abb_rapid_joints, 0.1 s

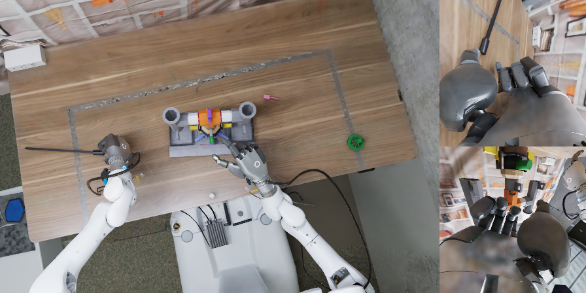R joints -71 -24 -24 -104 -61 10 -43, 478 -19 211, 71 65 -26, -58 35 -73, 61, tips -58 -124 241, -56 -200 240, -11 -127 172, 11 -127 167, 23 -134 139. L joints -3 68 95 -106 75 18 -37, 575 383 49, 23 81 -54, 96 -27 1, 43, tips -76 138 220, -76 195 222, -32 148 127, -13 151 125, 2 166 111. Camera 290 20 1384, 16 -3 -99, -21 -98 0
T_ROB_R: MoveAbsJ [-70.9,-24.0,-23.8,-104.2,-60.9,9.8,-42.9], vmax, fine, tool0;
T_ROB_R: g_MoveTo 60.8;
T_ROB_R: Set_thumb [-57.8,-124.0,240.9];
T_ROB_R: Set_index [-56.1,-199.9,240.4];
T_ROB_R: Set_middle [-10.8,-127.2,172.5];
T_ROB_R: Set_ring [10.7,-126.6,166.7];
T_ROB_R: Set_little [22.8,-133.9,139.4];
T_ROB_L: MoveAbsJ [-2.7,68.1,95.5,-106.3,75.4,18.5,-36.8], vmax, fine, tool0;
T_ROB_L: g_MoveTo 43.0;
T_ROB_L: Set_thumb [-75.9,138.5,220.3];
T_ROB_L: Set_index [-76.1,195.1,222.0];
T_ROB_L: Set_middle [-32.0,147.9,127.4];
T_ROB_L: Set_ring [-13.1,150.7,125.4];
T_ROB_L: Set_little [1.9,165.8,111.3];

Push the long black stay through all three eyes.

T_ROB_R: g_MoveTo 60.4;
T_ROB_R: Set_thumb [-58.0,-123.9,240.9];
T_ROB_R: Set_index [-56.2,-200.2,240.4];
T_ROB_L: MoveAbsJ [-2.0,67.3,95.8,-103.2,74.9,18.2,-34.6], vmax, fine, tool0;
T_ROB_L: g_MoveTo 42.3;
T_ROB_L: Set_ring [-13.1,150.7,125.3];
